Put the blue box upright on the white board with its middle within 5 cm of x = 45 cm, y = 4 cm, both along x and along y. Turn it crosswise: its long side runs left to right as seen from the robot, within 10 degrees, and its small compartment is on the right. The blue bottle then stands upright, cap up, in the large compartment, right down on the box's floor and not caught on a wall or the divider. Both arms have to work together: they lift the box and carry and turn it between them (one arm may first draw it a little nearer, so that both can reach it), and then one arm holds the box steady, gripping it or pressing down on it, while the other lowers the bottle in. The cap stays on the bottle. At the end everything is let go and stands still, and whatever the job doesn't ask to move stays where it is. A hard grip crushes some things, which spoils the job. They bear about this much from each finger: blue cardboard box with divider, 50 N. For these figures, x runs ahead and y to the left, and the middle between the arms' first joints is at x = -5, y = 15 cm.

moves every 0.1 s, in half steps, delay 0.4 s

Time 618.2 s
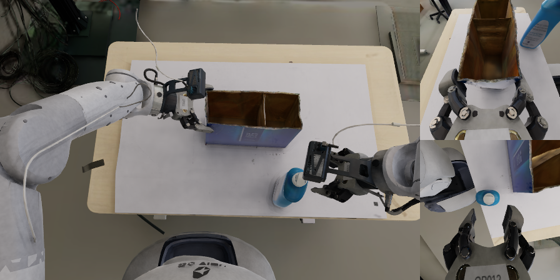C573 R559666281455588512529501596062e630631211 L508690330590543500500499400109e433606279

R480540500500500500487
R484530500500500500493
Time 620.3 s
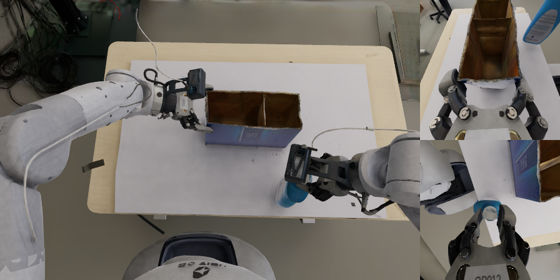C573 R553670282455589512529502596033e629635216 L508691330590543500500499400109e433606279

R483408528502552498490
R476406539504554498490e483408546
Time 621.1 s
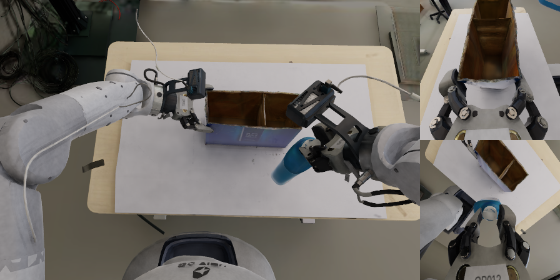C573 R546636292470588536579502562033e625612230 L508691330590543500500499400109e433606279

R454502574500548498490
R452504574500550498490
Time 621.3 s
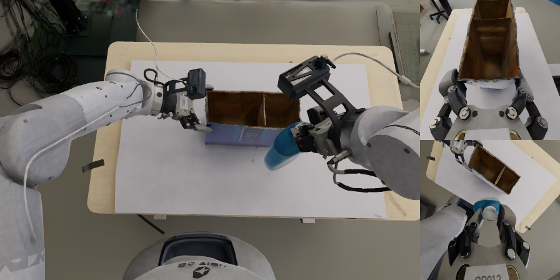C573 R542632299477588541588501547033e620605238 L508691330590543500500499400109e433606279

R454506570500540498490
R471498580504544496490e361354468
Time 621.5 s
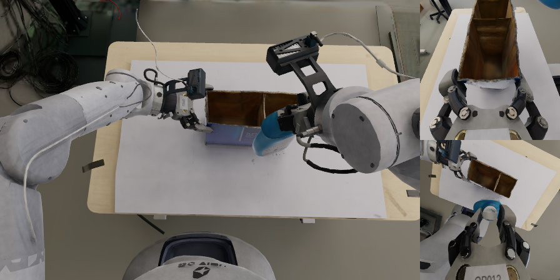C573 R537631306484588544595502531033e613598244 L508691330590543500500499400109e433606279

R484492584505540495490e378406486
R487492574505528493490e404454507
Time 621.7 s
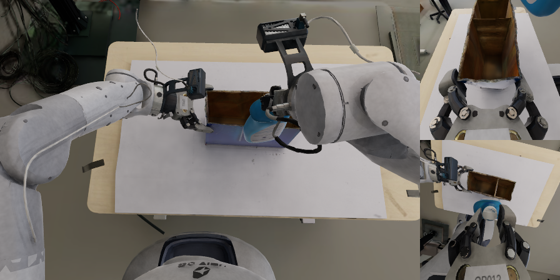C573 R531632312490589545599502516033e605591248 L508691330590543500500499400109e433606279

R486496550504512496490
R483502530
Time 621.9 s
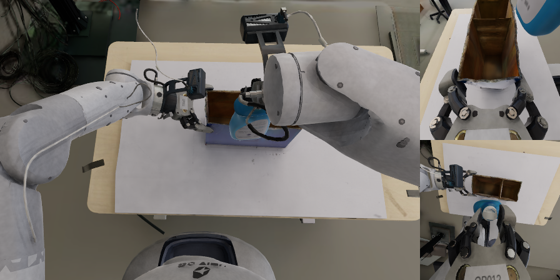C573 R525633317494590544600503507033e595580248 L508691330590543500500499400109e433606279

R492506515
R499504506e487492495
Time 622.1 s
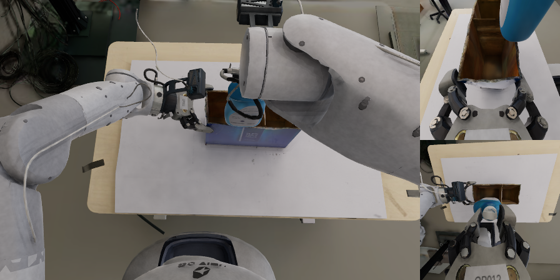C573 R523632324501589546600502495033e584571247 L508691330590543500500499400109e433606279

Re491490493
hold
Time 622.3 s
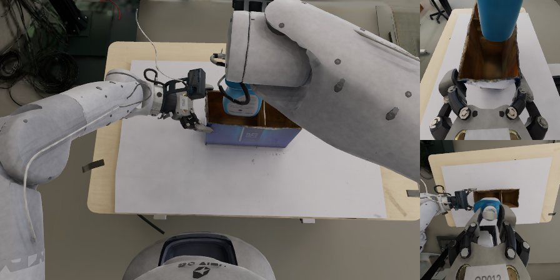C573 R522632329503588547600501491033e579570248 L508691330590543500500499400109e433606279

hold
hold
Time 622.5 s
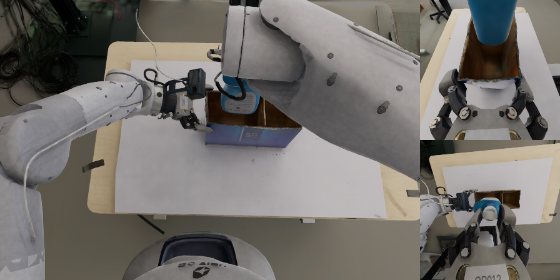C573 R521632330503588546600501491033e577570249 L508691330590543500500499400109e433606279

hold
R496520502
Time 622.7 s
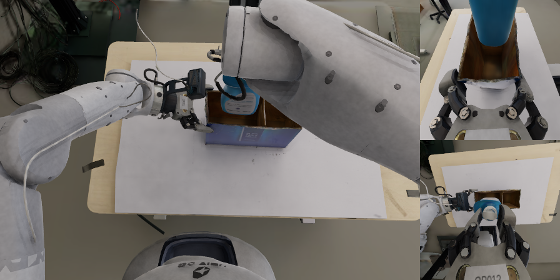C573 R521633330503589546600501491033e577569248 L508691330590543500500499400109e433606279

R494540503
R496570496
R498582496e504520520
R499596494e503522522
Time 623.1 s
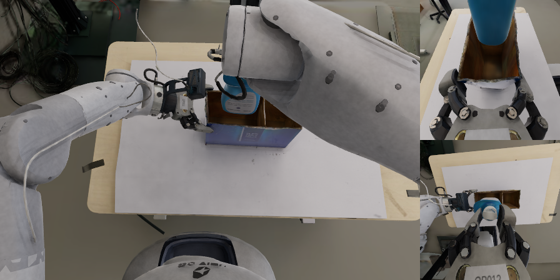C573 R521632331504588547600501491033e577570249 L508691330590543500500499400109e433606279

R504600496
R503604492
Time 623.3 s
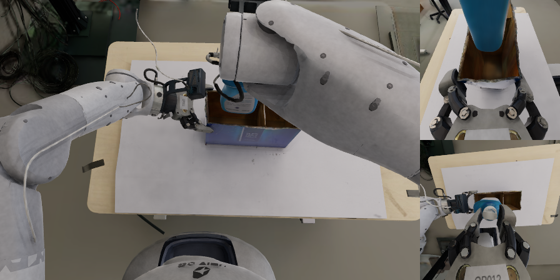C573 R521637331504588548600501491033e577571250 L508691330590543500500499400109e433606279

R499600492
R497586492e495526523
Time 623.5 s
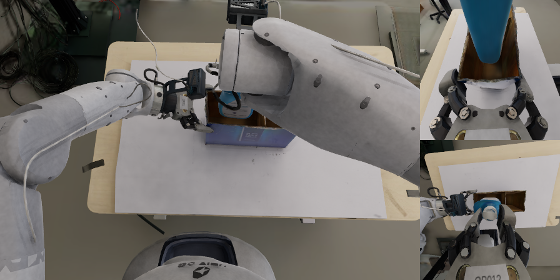C573 R520645331503588548600501491033e578574253 L508691330590543500500499400109e433606279

R499576492e488516516
R504562496
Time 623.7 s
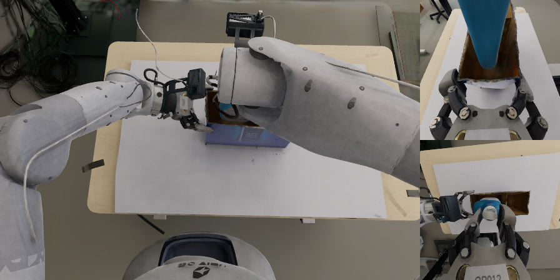C573 R521654332504588548600501491033e578577256 L508691330590543500500499400109e433606279

R504556496
R499542494e483500506
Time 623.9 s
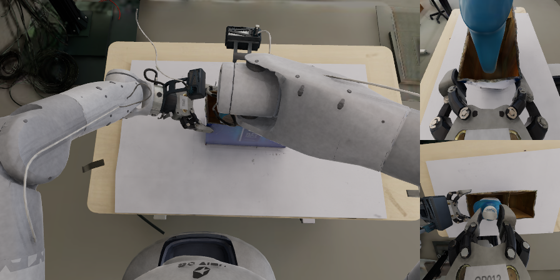C573 R520663331503588547600501491033e579581259 L508691330590543500500499400109e433606279

R499532494e476488499
R504514500502500498527
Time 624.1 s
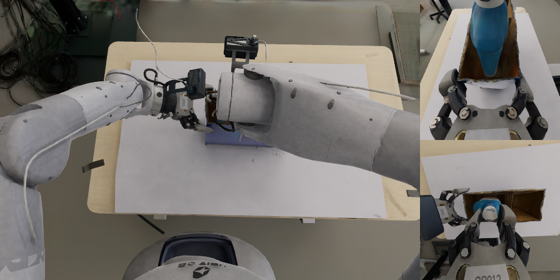C573 R520669331503588547600501491033e578583260 L508691330590543500500499400109e433606279

R504504500500500500527
R502502498500500500524e485484492
